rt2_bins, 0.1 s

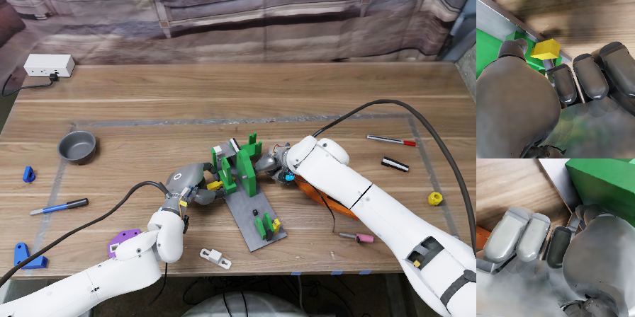R 578 -19 22, -15 66 -73, -64 51 58, 0, tips -33 -159 228, -35 -165 230, -14 -141 137, 7 -140 130, 21 -146 122. L 540 66 29, 22 -50 -84, 93 38 2, 30, tips -60 150 219, -60 189 219, -25 149 131, -6 151 126, 10 156 118. Camera 37 28 877, 57 -1 -82, -3 -100 0

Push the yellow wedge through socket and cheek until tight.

0 128 127 128 128 128 128 255 128 128 128 128 128 128 128 128 128 128 128 128 128 128 128 128 128 128 128 128 128 167 128 128 128 128 128 128 128 128 128 128 128 128 128 128 128
